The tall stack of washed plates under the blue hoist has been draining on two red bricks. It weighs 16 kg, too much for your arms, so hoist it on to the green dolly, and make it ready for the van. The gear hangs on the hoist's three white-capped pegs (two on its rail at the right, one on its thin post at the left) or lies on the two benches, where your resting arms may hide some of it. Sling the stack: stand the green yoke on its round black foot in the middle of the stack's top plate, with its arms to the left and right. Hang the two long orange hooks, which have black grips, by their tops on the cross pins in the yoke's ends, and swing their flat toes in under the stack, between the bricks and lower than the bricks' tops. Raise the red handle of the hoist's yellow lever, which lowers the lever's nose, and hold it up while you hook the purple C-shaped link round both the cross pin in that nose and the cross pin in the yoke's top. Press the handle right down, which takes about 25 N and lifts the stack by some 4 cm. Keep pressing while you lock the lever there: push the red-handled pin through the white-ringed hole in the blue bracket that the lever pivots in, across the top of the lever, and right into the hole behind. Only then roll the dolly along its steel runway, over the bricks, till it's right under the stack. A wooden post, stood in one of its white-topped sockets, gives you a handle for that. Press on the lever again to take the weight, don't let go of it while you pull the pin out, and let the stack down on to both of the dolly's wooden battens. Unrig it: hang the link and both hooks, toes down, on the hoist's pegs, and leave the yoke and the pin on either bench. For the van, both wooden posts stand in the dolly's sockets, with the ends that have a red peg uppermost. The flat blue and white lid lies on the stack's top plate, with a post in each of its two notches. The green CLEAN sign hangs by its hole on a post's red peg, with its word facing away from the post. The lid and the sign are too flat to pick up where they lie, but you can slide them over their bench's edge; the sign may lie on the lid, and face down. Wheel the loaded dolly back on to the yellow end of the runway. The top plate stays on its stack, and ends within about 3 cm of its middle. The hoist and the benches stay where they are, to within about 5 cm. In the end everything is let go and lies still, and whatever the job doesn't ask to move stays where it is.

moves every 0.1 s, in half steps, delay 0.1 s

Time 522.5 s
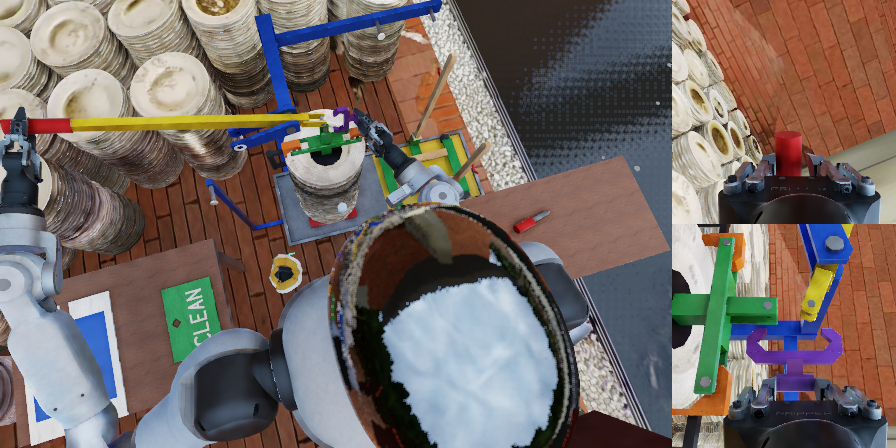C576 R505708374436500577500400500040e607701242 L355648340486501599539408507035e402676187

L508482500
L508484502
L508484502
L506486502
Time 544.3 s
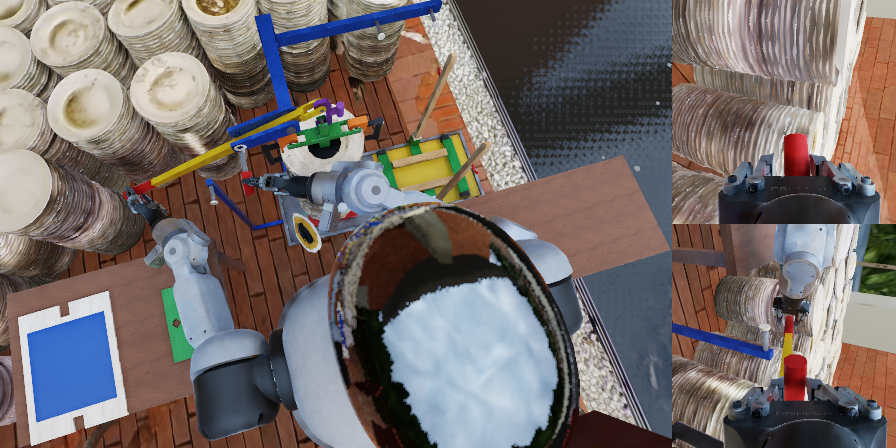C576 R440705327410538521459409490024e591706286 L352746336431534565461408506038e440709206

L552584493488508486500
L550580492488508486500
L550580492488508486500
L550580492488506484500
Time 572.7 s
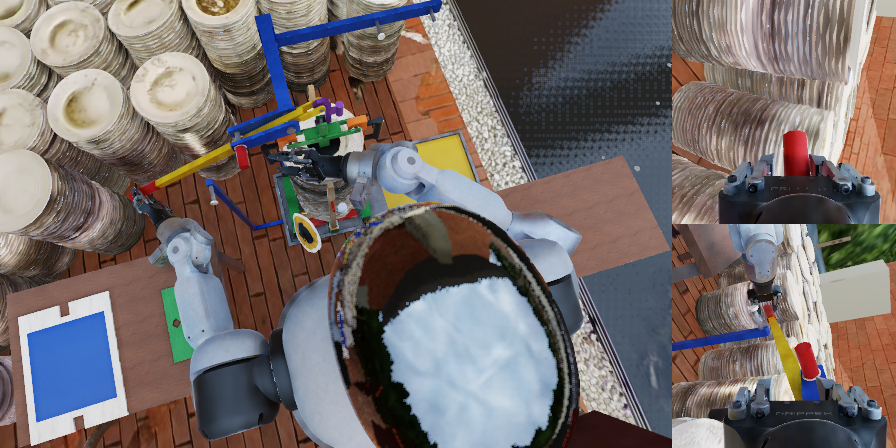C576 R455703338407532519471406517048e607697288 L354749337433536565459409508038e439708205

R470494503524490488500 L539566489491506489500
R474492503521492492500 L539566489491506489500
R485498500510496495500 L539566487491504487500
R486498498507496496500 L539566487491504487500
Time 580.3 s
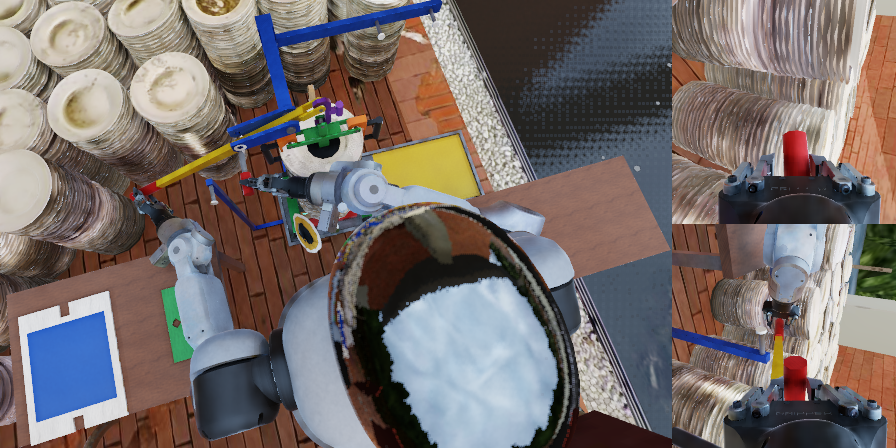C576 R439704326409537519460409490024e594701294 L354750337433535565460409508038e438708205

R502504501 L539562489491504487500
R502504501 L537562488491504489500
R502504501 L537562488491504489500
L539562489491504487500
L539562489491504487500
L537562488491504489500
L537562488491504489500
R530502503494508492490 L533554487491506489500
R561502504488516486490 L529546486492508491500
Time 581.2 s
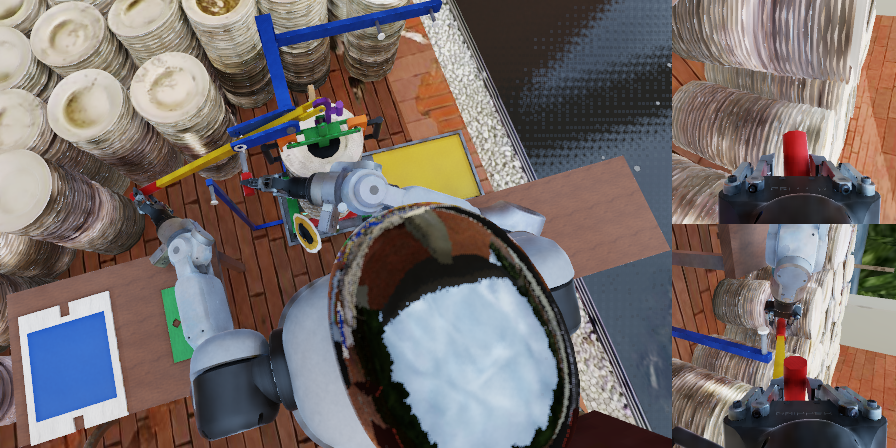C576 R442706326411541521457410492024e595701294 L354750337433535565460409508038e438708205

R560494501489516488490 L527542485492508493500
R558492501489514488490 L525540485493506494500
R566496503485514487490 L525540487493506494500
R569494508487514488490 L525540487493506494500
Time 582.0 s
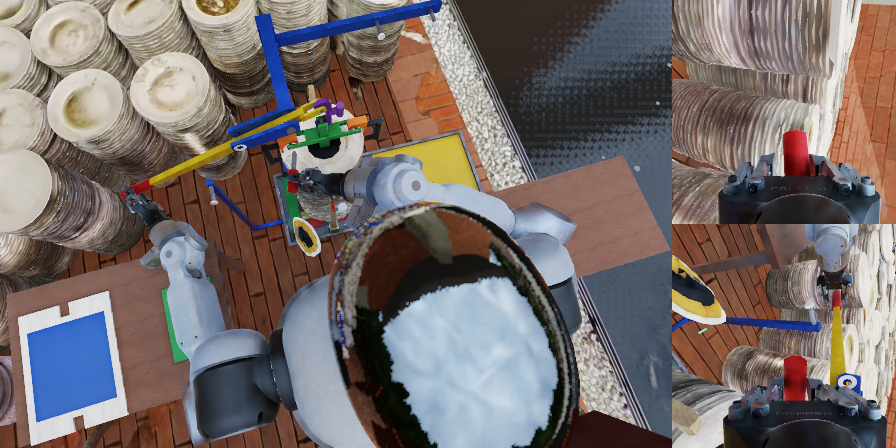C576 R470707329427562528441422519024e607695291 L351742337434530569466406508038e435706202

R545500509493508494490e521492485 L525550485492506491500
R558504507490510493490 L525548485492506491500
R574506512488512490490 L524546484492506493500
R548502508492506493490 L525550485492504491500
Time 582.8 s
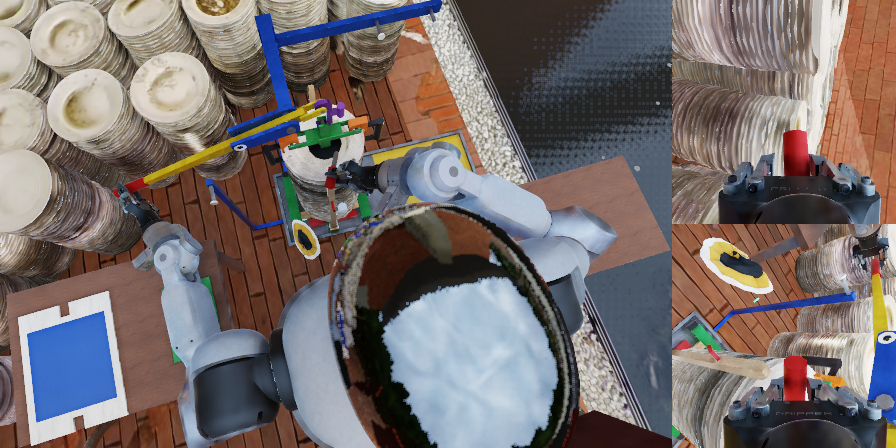C576 R493710332438573527436432537024e621686286 L349737337435526571469405506038e434705200

R546510505495508496490 L525554487490504491500
R561514506491510495490 L523550486490504491500
R574520510490514491490e552446478 L520546487490504491500
R548510508493510494490e533462489 L522550488490504491500
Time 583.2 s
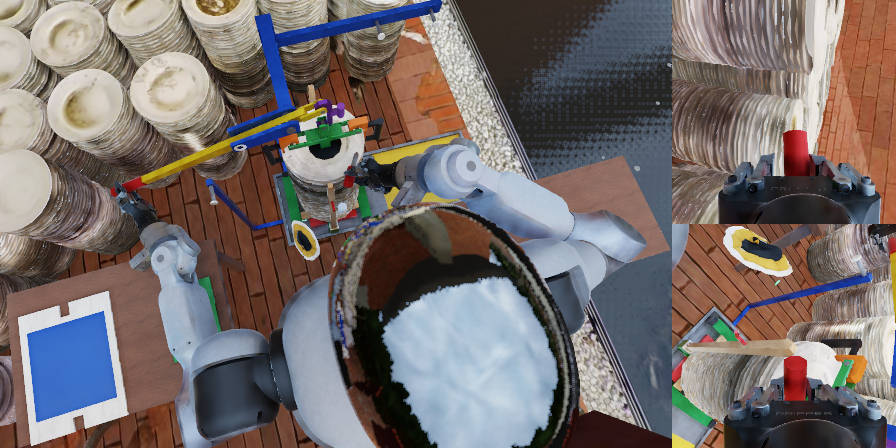C576 R505713334443577527437437545024e629679282 L349735336435525572471405506038e433704200

R547512504493508494490 L522550488490504491500
R560516503494510492490 L518544489490504491500
R573520507493512489490 L516538490490504491500
R545512503495508494490 L517542491490504491500
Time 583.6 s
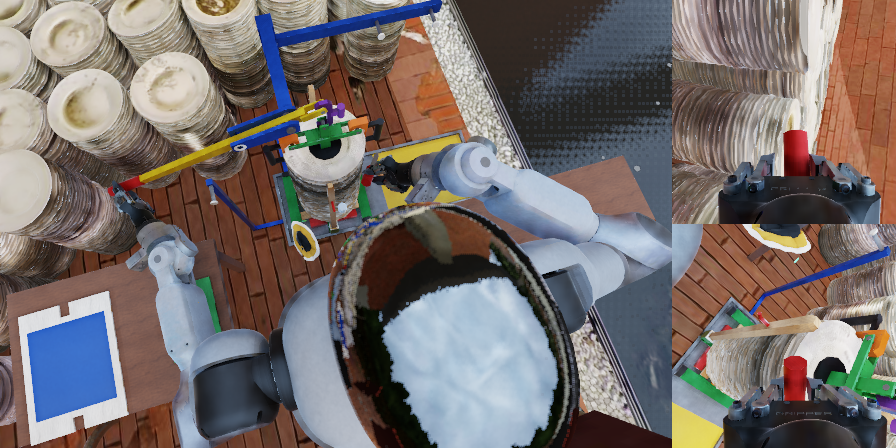C576 R516716334449582527436443552024e636670279 L348733336436525572471405507038e432704199

R548514506496508493490 L515540492492504491500
R562520502495510490490 L515536492492504491500e507500496
R574522503493512488490 L512530493492504491500e506500495
R548514502496508493490 L512532493494502492500
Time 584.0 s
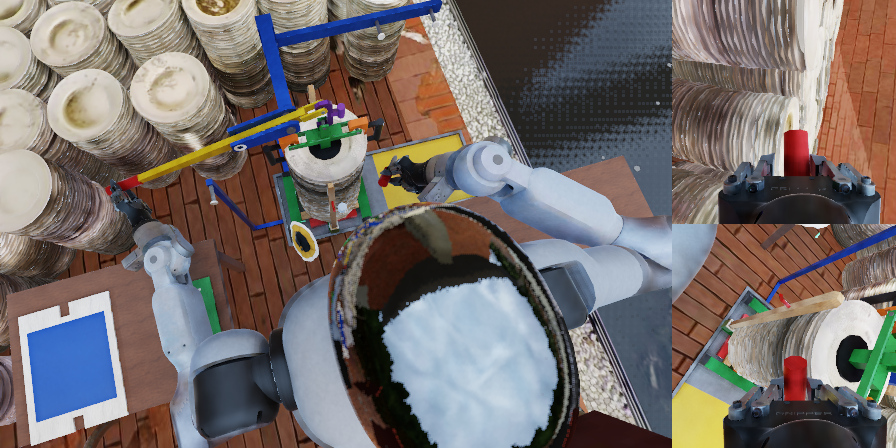C576 R527719335456586527437449558024e641661275 L348732337437526573470405508037e431703199

R548516502497508491490 L508524494493502494500
R561520497495508488490 L506518495495502494500
R572524496494510484490 L504512495495502494500
R549516498495506488490 L504512495
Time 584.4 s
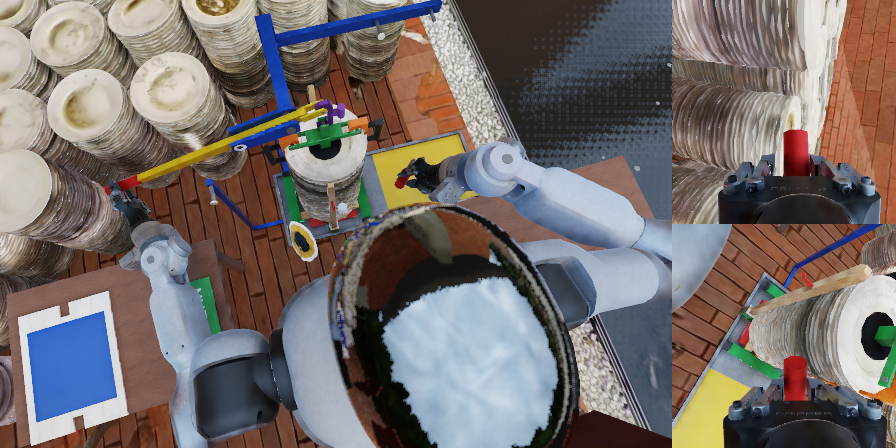C576 R539722335465589527436456563024e645653271 L348732337438527574469405509036e431703199

R549516498497506489490 L501504496496502499500
R562520496496508486490 L497496497
R572526490494510484490 L495488496499502502500
R547516495497508489490 L495488496
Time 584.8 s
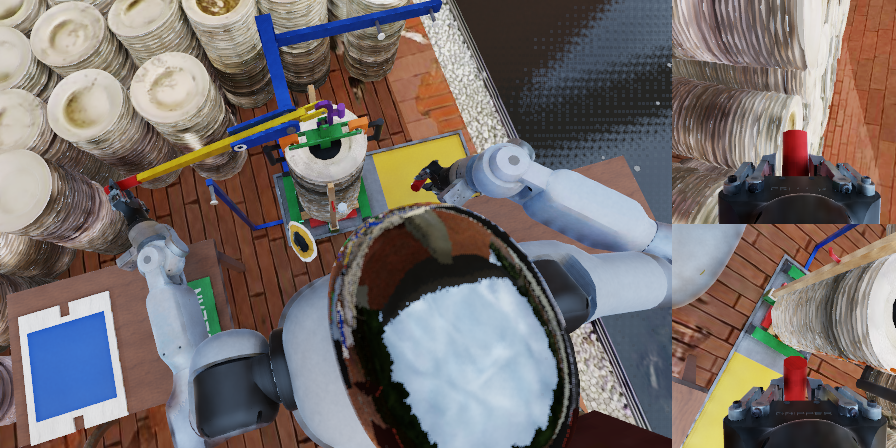C576 R550726334475593527436463567024e646650267 L347731336439529574469406511034e429702198

R547516491497508489490 L494476498503504505500
R562518489496508486490 L494464500502506507500
R570522483496510484490 L490456499503506509500
R547514491497508489490e504484480 L489460501504504507500
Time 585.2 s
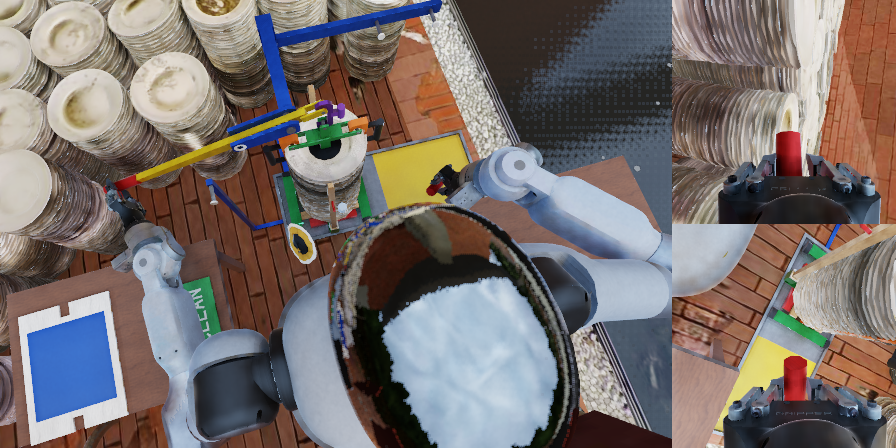C576 R562729332486595526436471571024e647650261 L347728336441527576472405512034e428701196

R544514486497508491490e505480483 L489454501504506507500
R560514487498508487490 L489448501505506510500
R571520478496510484490 L487440502507506512500e492492491
R546512487498506491490 L491454503505504510500
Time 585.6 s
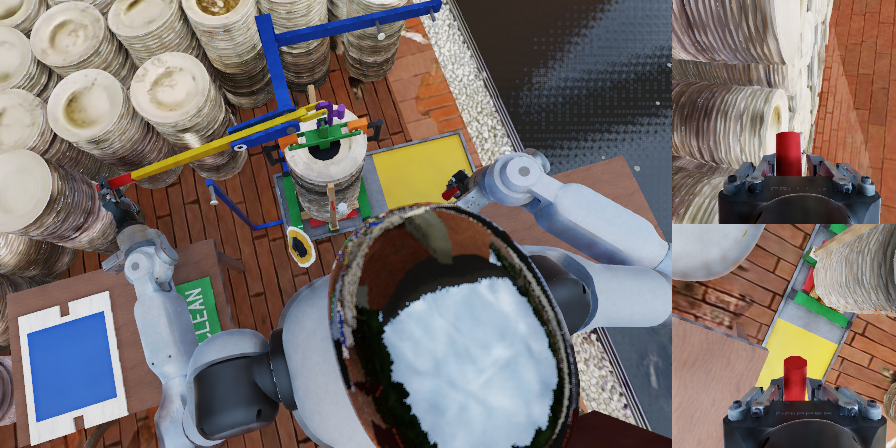C576 R573732329496597525438478576024e647647256 L346722336443523579476403511034e426699194

R544512484498506491490e503478476 L491450503505506510500
R560514480500508487490e504472472 L491444502505508512500
R571516473498510485490 L489436503505508512500
R546510480498508491490 L491448503506504508500
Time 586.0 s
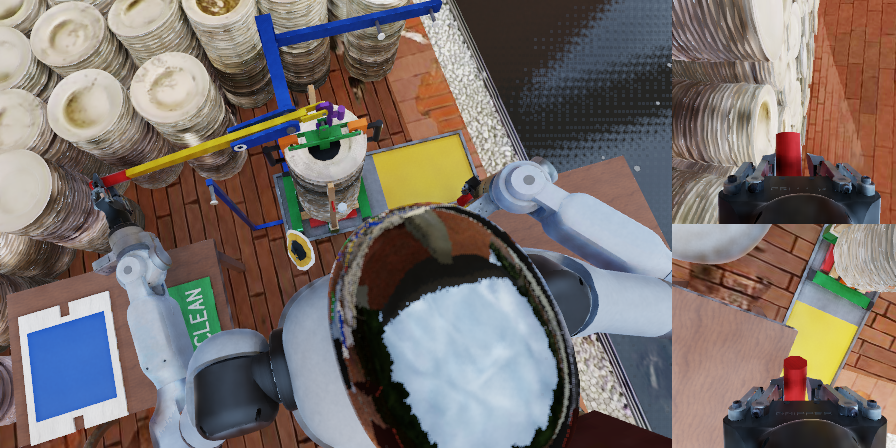C576 R584735326505597525441483579024e648645249 L345717336446520582482402511034e425697192

R544510480499506489490 L493462504505502506500
R559514478498506485490e501474477 L495472503505500506500
R568518468498510485490e502468473 L495474503505500506500
R547512481499506489490 L497476503
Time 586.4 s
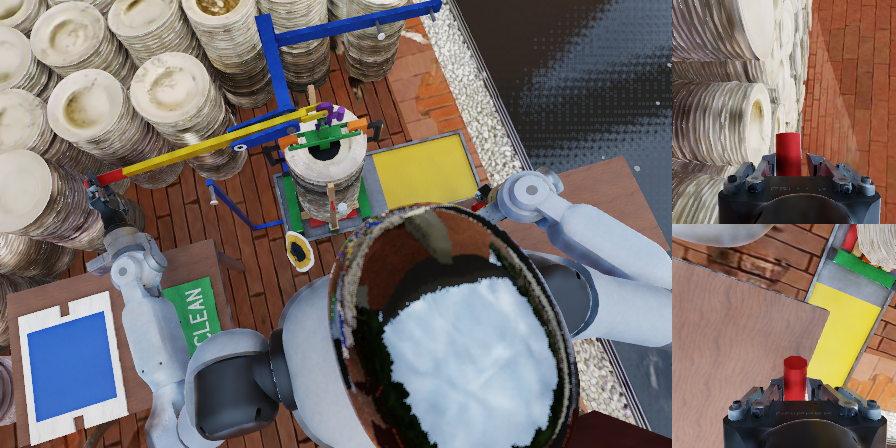C576 R594737322514596524443488581024e647642244 L345715336446518582483402511034e424697192

R547516476497508489490 L497478503
R559518476500510485490 L497480503
R565524465498510485490 L497484503
R544518471497508489490e503476497 L499486504
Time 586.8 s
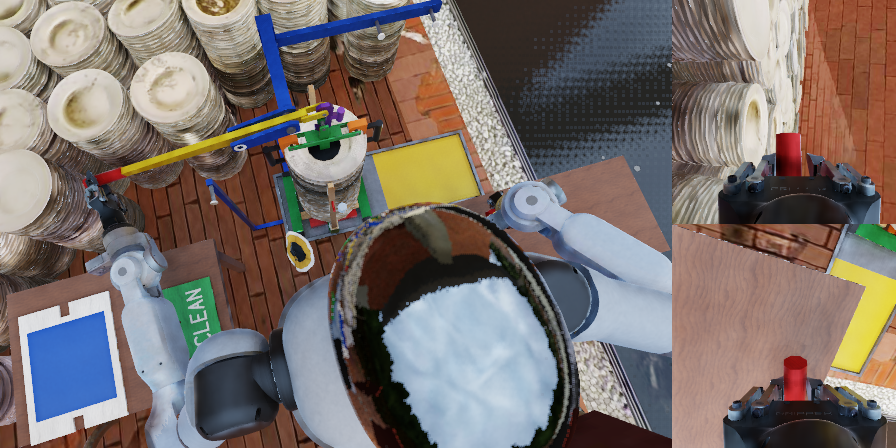C576 R605740317524594523447493584024e647638241 L344713336446517582484402510034e424696192

R535518479497506491490e504478514 L499490504
R536520484499504489490 L499490504
R537520482499506489490 L499492502
R529518481498506491490 L499494502
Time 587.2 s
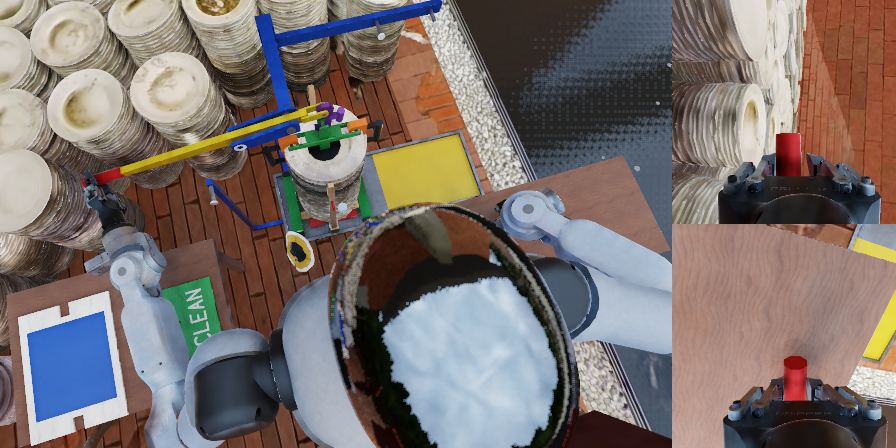C576 R611744314531592522450497587024e648636241 L344713336446517582484402509034e424696192

R523514486498504493490 L499496502
R520512487497502495490
R517508493499502496490
R512510495e496516493
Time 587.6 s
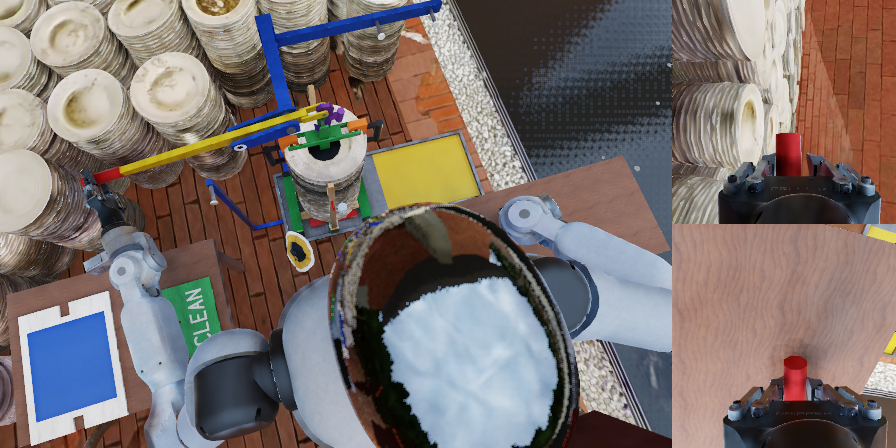C576 R614745312535591521452499587024e648636242 L344712336446516582485402509034e424696192

R508512494499502498490e496520493
R508514494
R509514498
R509510498
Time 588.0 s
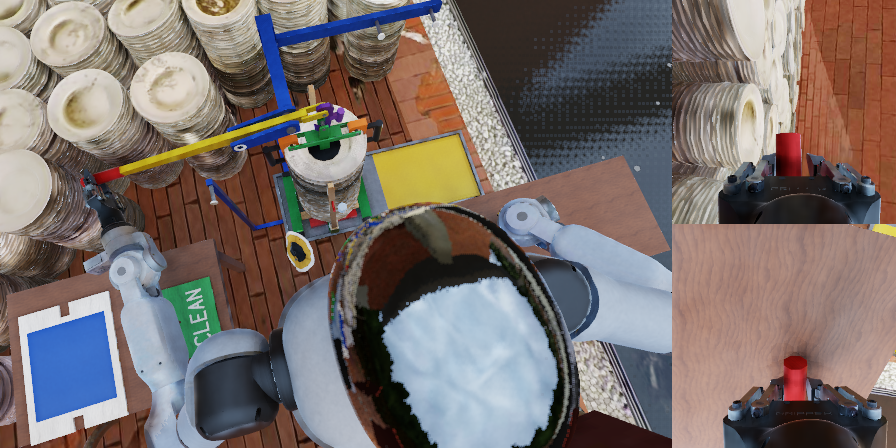C576 R615748311536591520452500588024e647637241 L344712336446516582485402509034e424696192

R506504500
R504502499e497512495
R504502499e497512495
R502502499
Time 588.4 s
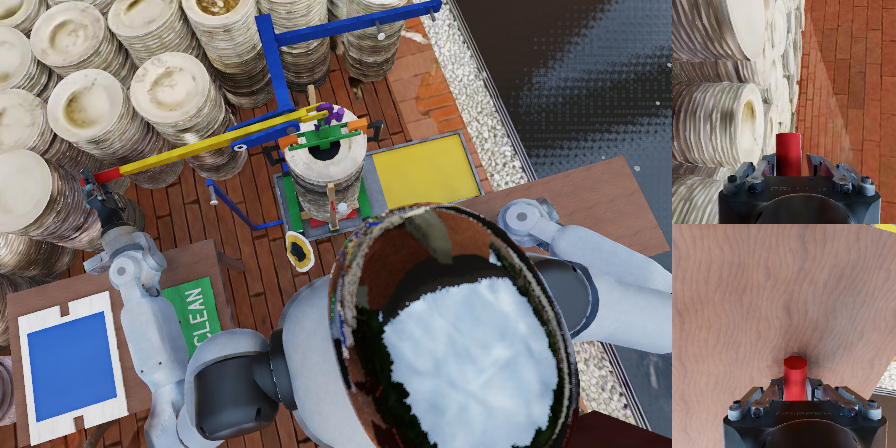C576 R615748311536591520452499588024e647638241 L344712336446516582485402509034e424696192

hold
hold
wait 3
R501500498501500498523
R501500498501500498523
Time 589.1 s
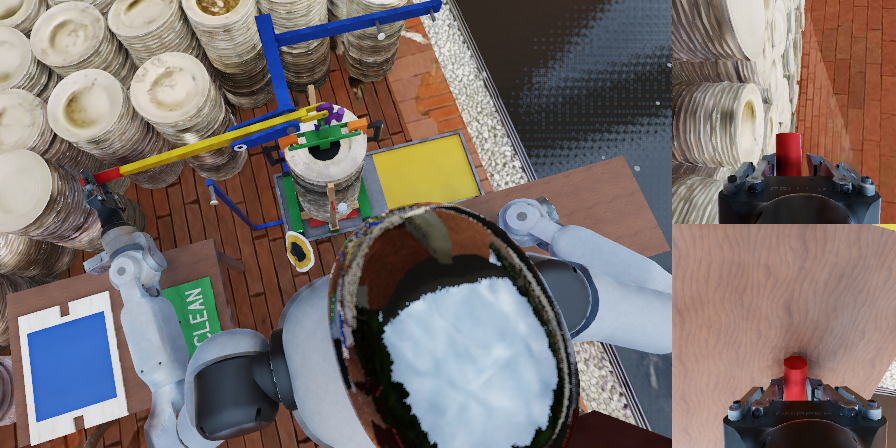C576 R616748311537591520453500588025e647638241 L344712336446516582485402509034e424696192

R499500502500500500520
R499500502500500500506
hold
hold
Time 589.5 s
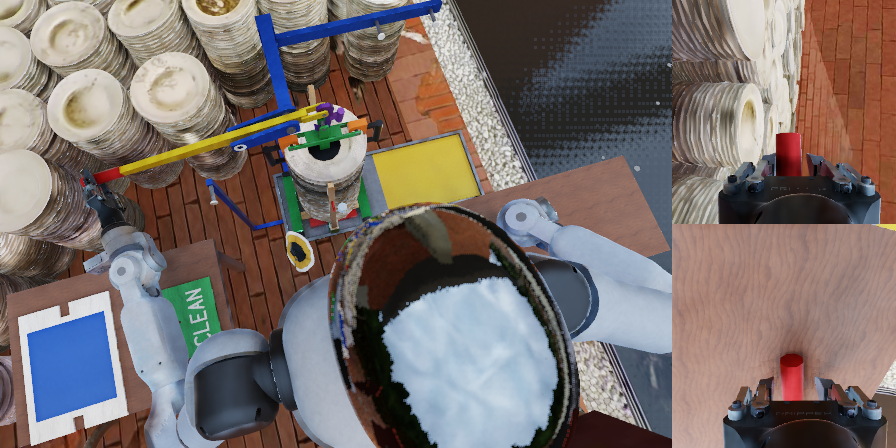C576 R616748311537591520452500588046e647638240 L344712336446516582485402509034e424696192

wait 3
R486464492
R469428485
R469444491
R486480498
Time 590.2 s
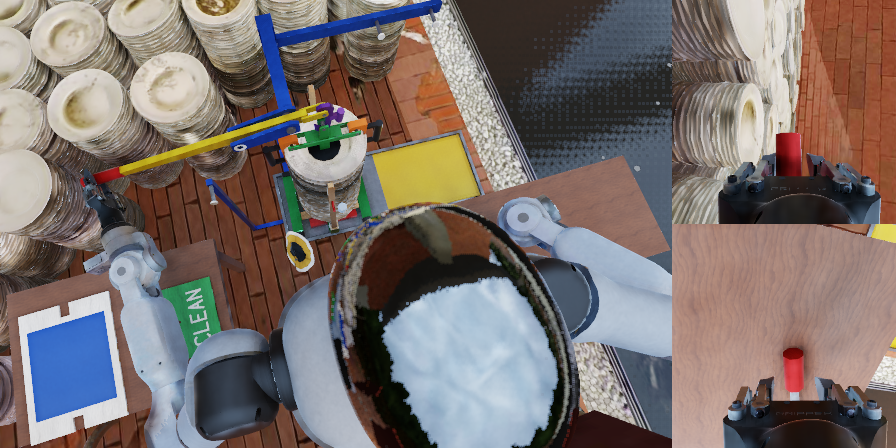C576 R612740309537591520453500588046e647637238 L344712336446516582485402509034e424696192

hold
hold
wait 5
R480490523501498511500
R463480545503496520500
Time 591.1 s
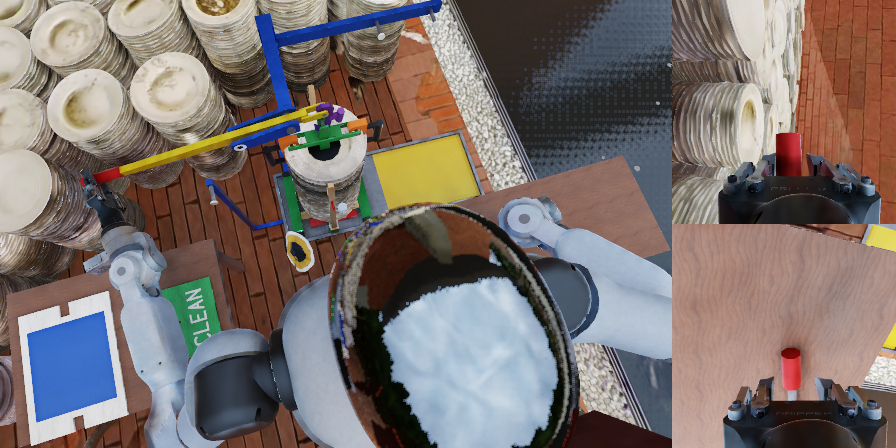C576 R611739309534592519452500588046e646638237 L344712336446516582485402509034e424696192

R461474561508498523500
R459478559510498524500
R458480558513496525500e499500496
R465486548511496520500e502492501
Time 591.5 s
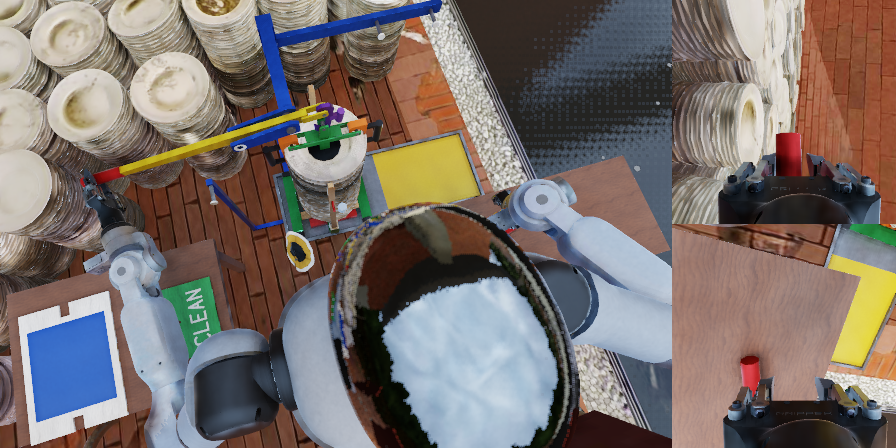C576 R600734322516595527451484585046e645641234 L344712336446516582485402509034e424696192

R465490540511496518505
R453488546517496522505
R462490535514498517500
R459492532514498517500
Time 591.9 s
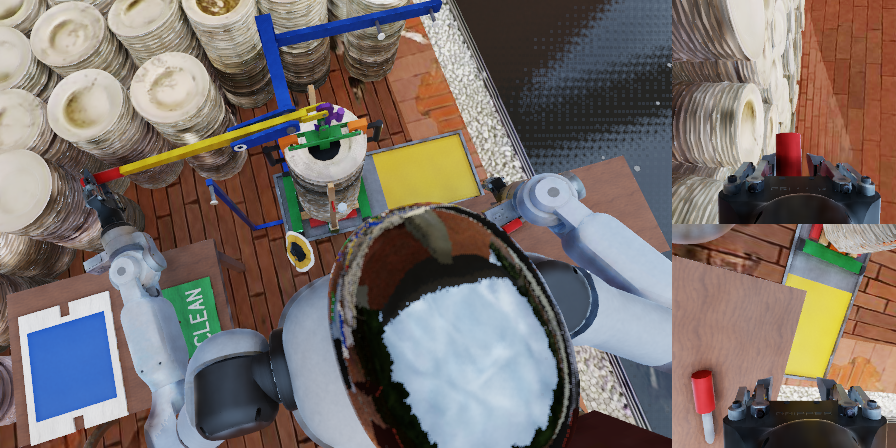C576 R592732330503593536451470582050e644642232 L344712336446516582485402509034e424696192

R445492536517496522500
R454494528513496519500
R455492526514498517500
R443488531517498520500
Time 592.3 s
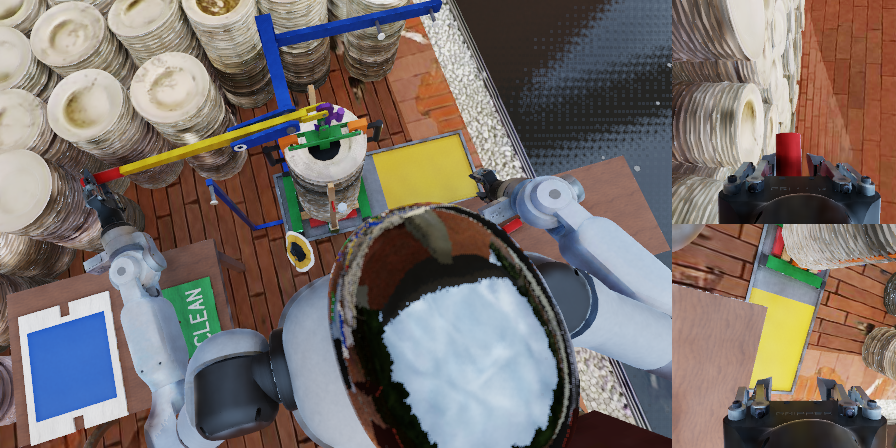C576 R582730336490588546453455576050e643645230 L344712336446516582485402509034e424696192

R449490524513498519500
R448490522514496517505
R440486526517496520505
R446488521516496517500
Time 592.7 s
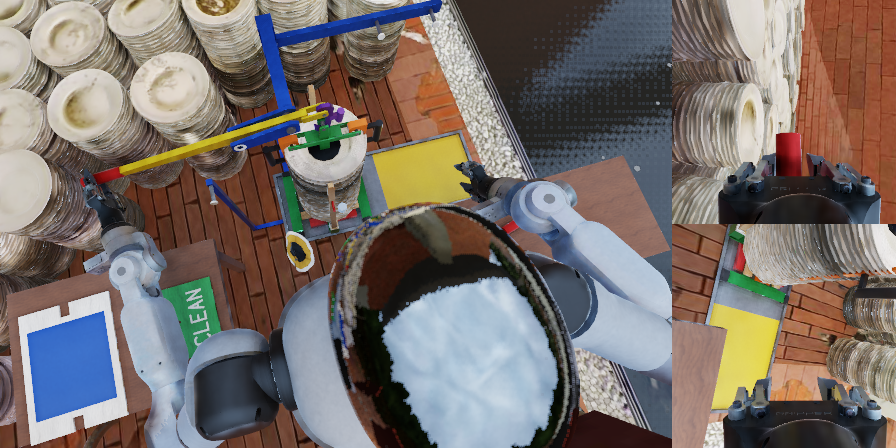C576 R570726342477579556459440568054e641649228 L344712336446516582485402509034e424696192

R444488521514498517500
R437486523515498519500
R444488521516498517500
R446488519516498517500
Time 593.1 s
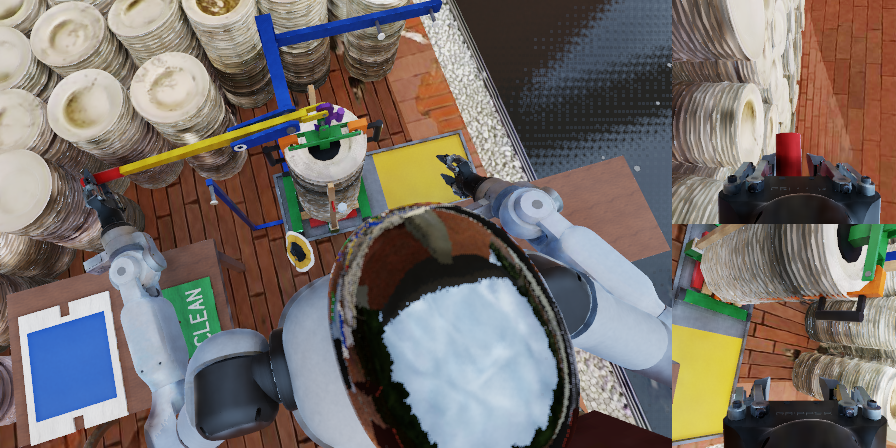C576 R558723347466569564465427559055e640653229 L344712336446516582485402509034e424696192

R439486522517496520500
R444488519514496517500
R445488517514496517505
R438482519517498520505
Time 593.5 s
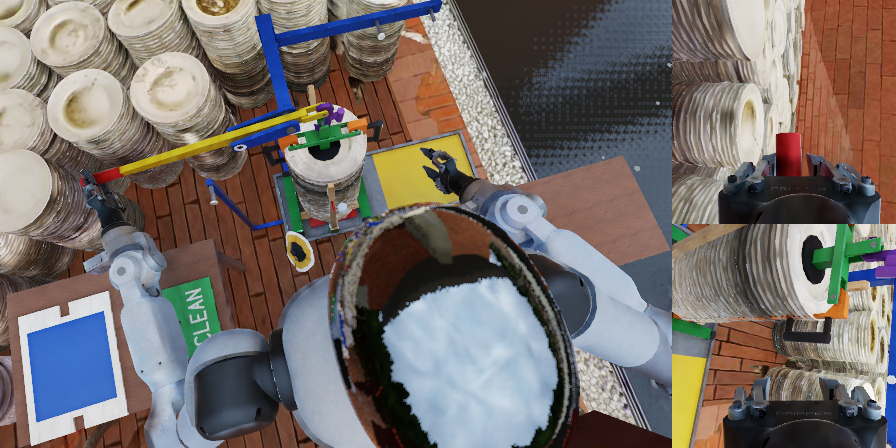C576 R546719351456556571474417549056e638659230 L344712336446516582485402509034e424696192

R445488515514498517500
R443486516514498517500
R438482519517496520500
R443486516515496519500
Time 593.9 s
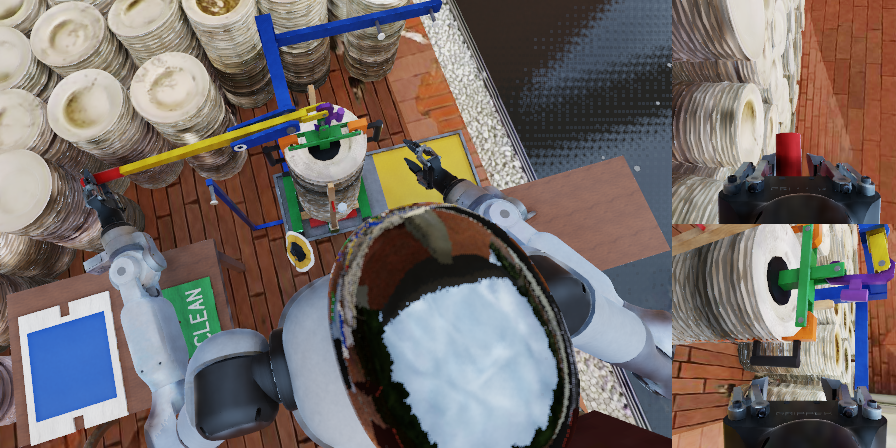C576 R534714354448540575485409538059e635668232 L344712336446516582485402509034e424696192

R445488515514496517500
R439482517518496518500
R441484516516496517500
R441488516514498517500
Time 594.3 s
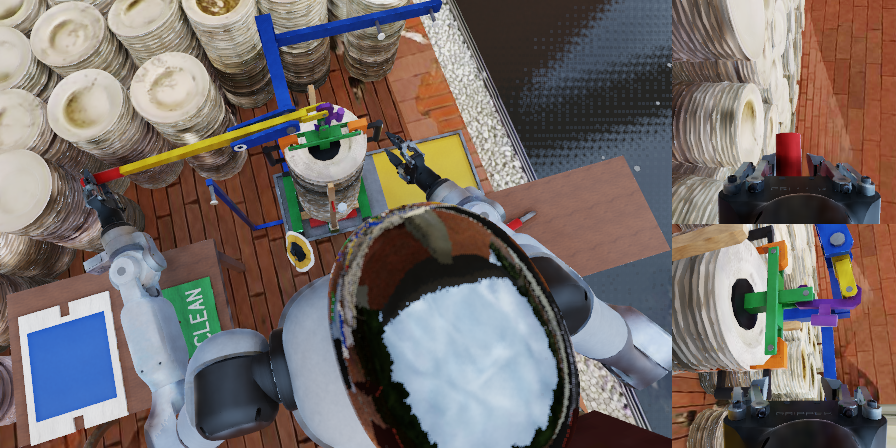C576 R522710357441524578495404526059e629678234 L344712336446516582485402509034e424696192

R440484518516498517500
R442486514514496517500
R466496509507498511500
R472498508506498508500
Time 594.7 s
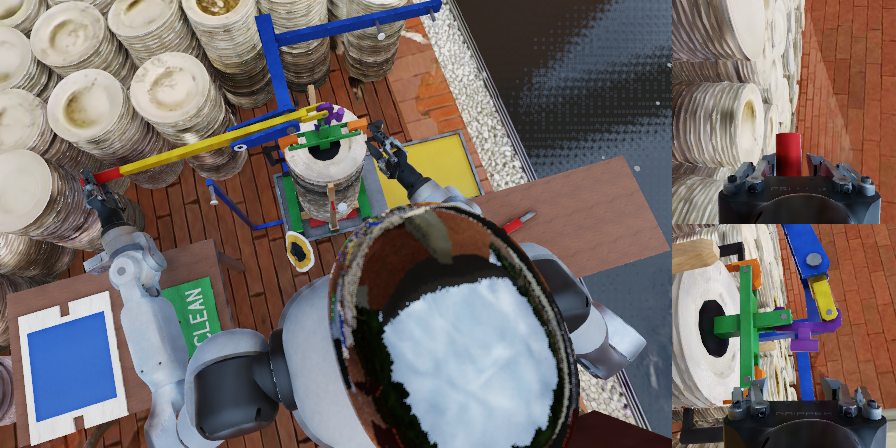C576 R512706360438510578506402517059e622687236 L344712336446516582485402509034e424696192

R471494508506498508500e483522516
R472494508507498506500
R477496508507500506500
R481500507505500506500
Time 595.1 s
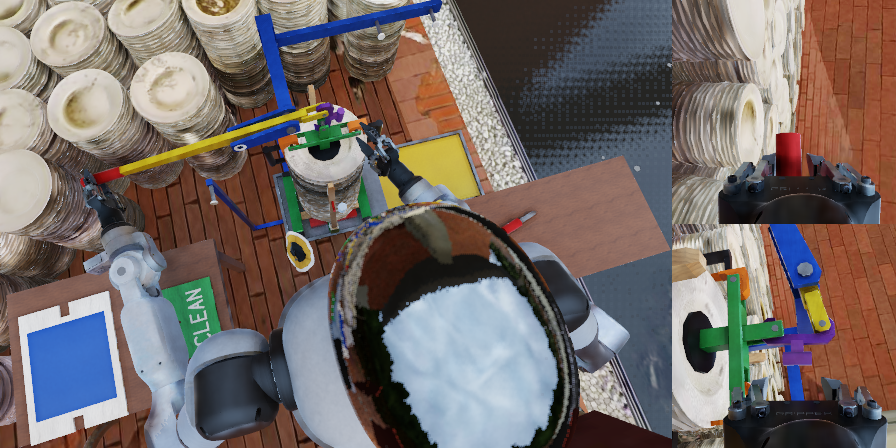C576 R507704361437502578511401511059e618691238 L344712336446516582485402509034e424696192

R484502504
R486500504503498503500
R487498502
R489502503501500502500
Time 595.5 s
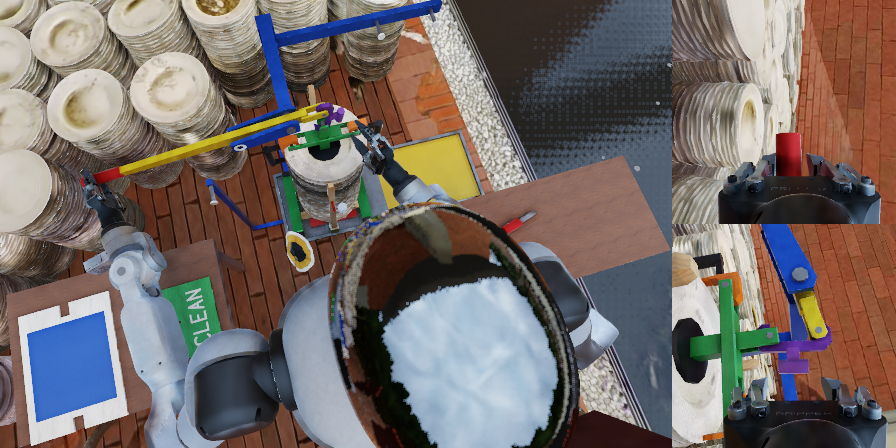C576 R504703362437499577513401509059e616694239 L344712336446516582485402509034e424696192

R489500503503500503500
R491502503
R495504503
hold
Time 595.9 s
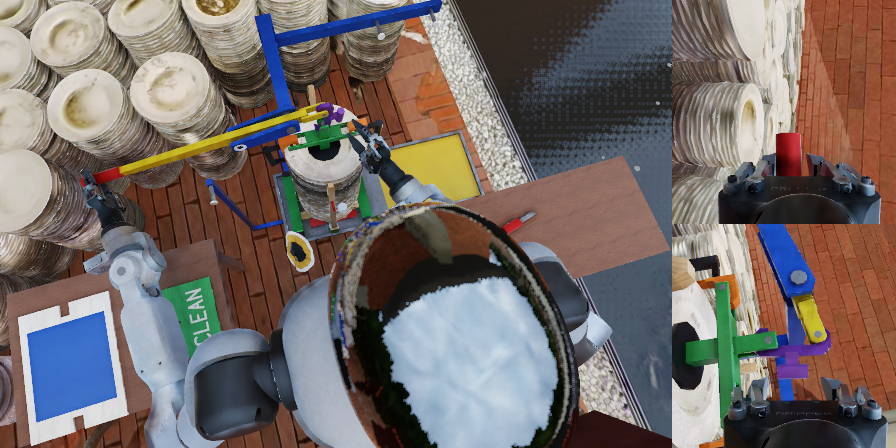C576 R502703362437497577515401508059e614695240 L344712336446516582485402509034e424696192

hold
hold
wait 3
R487500517502500499500
R477498529
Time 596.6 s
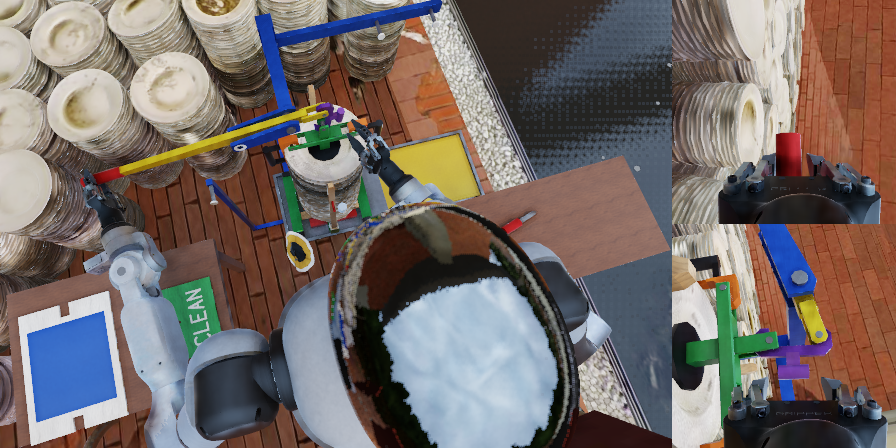C576 R501703363436497577514401508059e613696241 L344712336446516582485402509034e424696192

R478496533504500499500
R488498519
R489500516
R487500515501500498500
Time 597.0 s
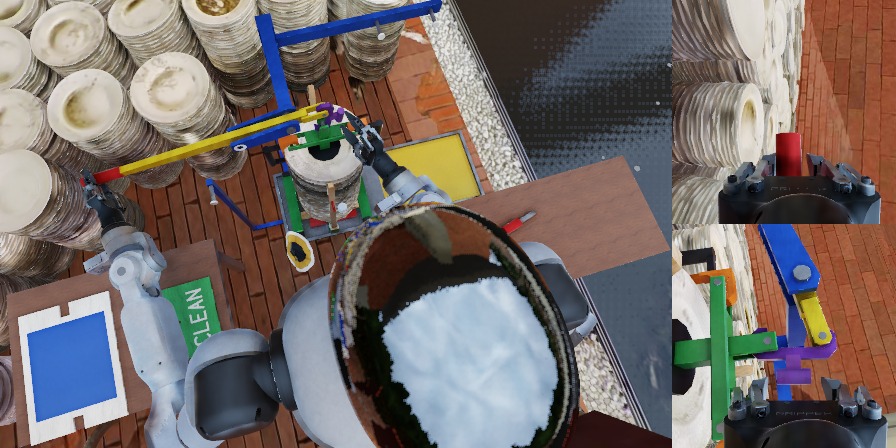C576 R498703368436496577514401506059e610700245 L344712336446516582485402509034e424696192

R489498517502500499500
R492500514
R493500510502500499500
R491500510
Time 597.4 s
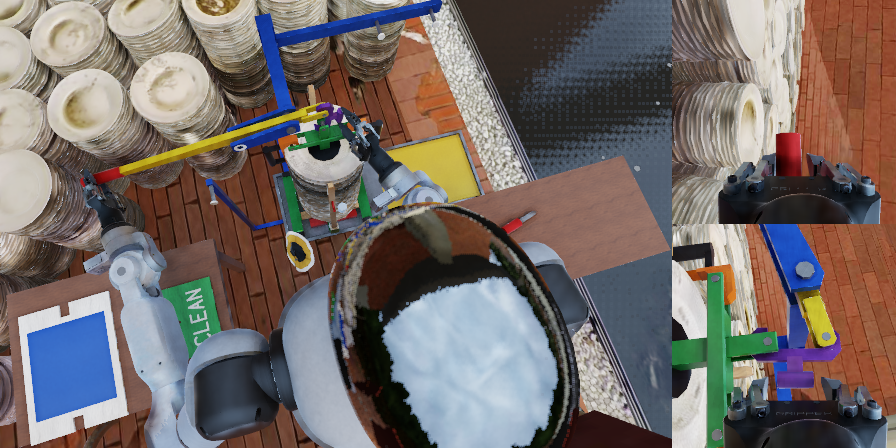C576 R496703371436495577513401505059e608701248 L344712336446516582485402509034e424696192

R493500510
R493500510
R494498507
R497498503502500499460
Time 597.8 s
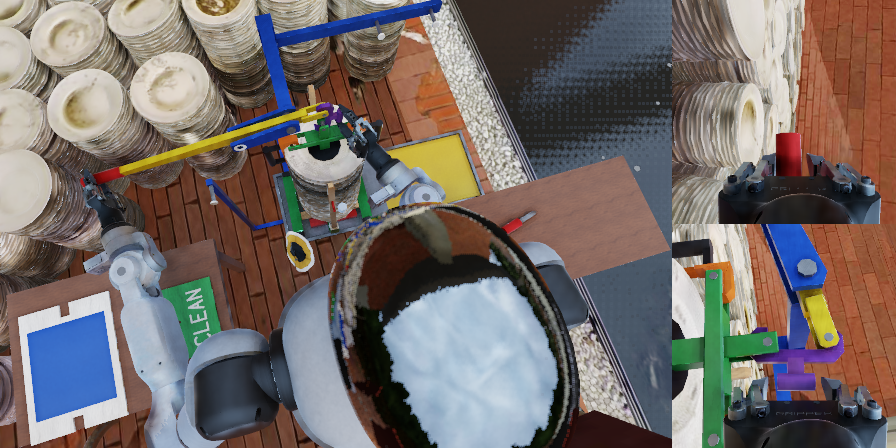C576 R494703373436495577512401504059e607702249 L344712336446516582485402509034e424696192

R500500500502500499460
R500500500500500500460
R500502500500500500461
R500502500500500500461
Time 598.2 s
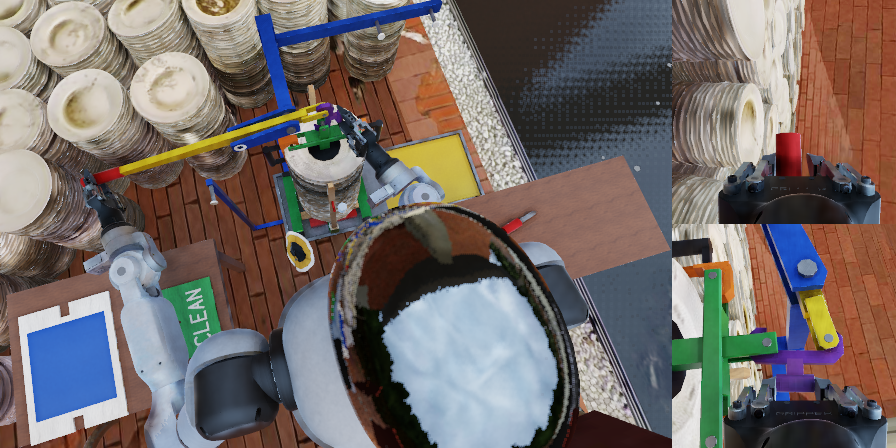C576 R494702373436495577512401503040e606702250 L344712336446516582485402509034e424696192

R500502500500500500461
hold
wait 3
L500468500500506506500
L498438501502512513500
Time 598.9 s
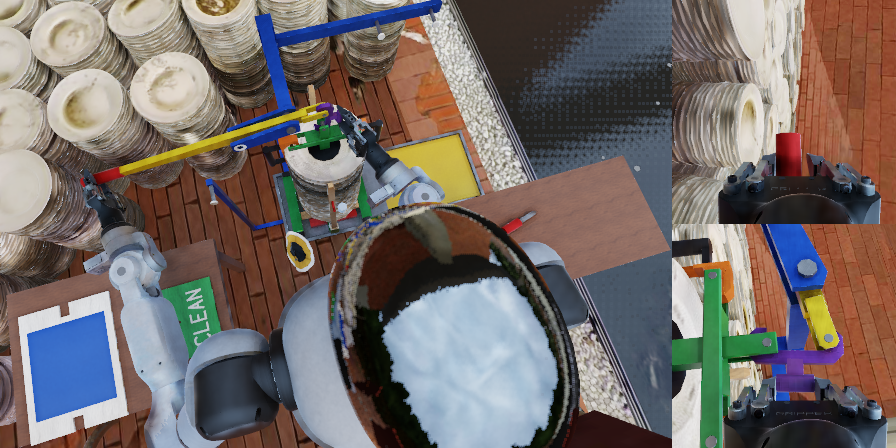C576 R494703373436495577512401503040e606702250 L344711336447516583486402510034e423696191

L498444501503510511500
R501500498499500498490 L498440501505510512500
R502500499 L499428502504514514500
L500440500505510512500
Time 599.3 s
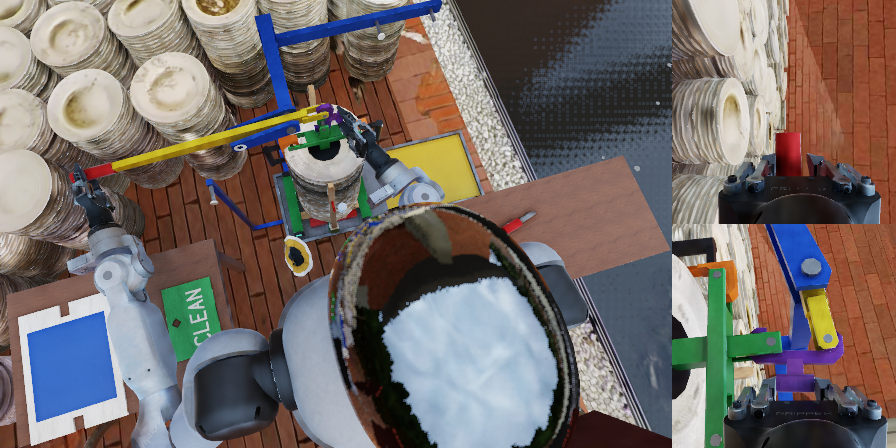C576 R494704373436497577511401505040e607702250 L344700336453511588495401509035e419692189

R502498501 L502436501505510512500e490488493
R502498501501500498490 L504430501502514515500
L502442501503510511500
R504498501501500496490 L505438504502510513500
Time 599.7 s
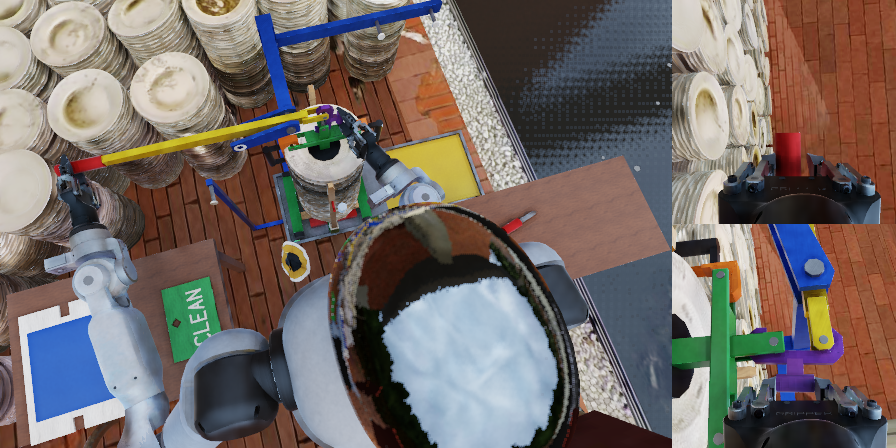C576 R494704373436498577510401505040e607702250 L344689337459506591504400508035e416688187

R504498501 L508432502502514515500
R504496501 L506442502503510511500
R504496501 L508440502503510511500
R504498501501500498490 L511438503500512513500
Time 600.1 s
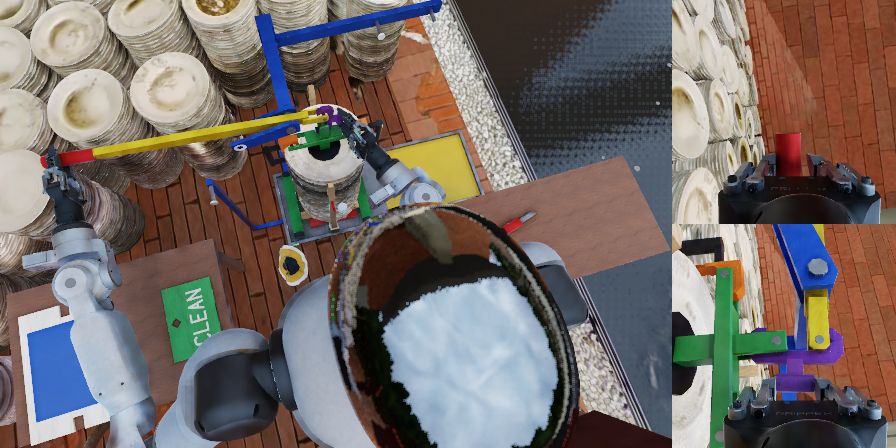C576 R494705373436498577509400505040e607702250 L346680337466503594512401507035e412684186

R504498501 L510442503501510511500
R504496501 L504468501503504505500
R504496501 L501490498
R517496505 L501496498
